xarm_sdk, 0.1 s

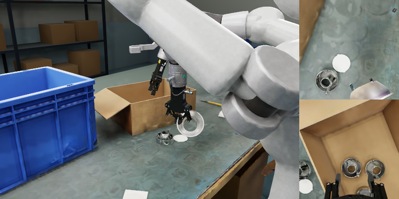R 614 -51 151, 18 29 -94, 87 -50 1, 55. L 383 25 109, 5 -12 -99, -96 -28 -2, 5. Camera -195 628 479, 73 -60 -33, -63 -77 0
right.set_servo_cartesian([614.2, -51.2, 150.6, 179.7, -20.0, 60.1])
right.set_gripper_position(678)
left.set_servo_cartesian([383.2, 25.2, 108.7, -178.9, -7.2, -73.6])
left.set_gripper_position(63)

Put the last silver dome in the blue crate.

right.set_servo_cartesian([614.5, -51.3, 150.3, 179.6, -20.0, 60.2])
right.set_gripper_position(691)
left.set_servo_cartesian([397.3, 43.7, 143.7, -177.3, -8.5, -72.4])
left.set_gripper_position(0)
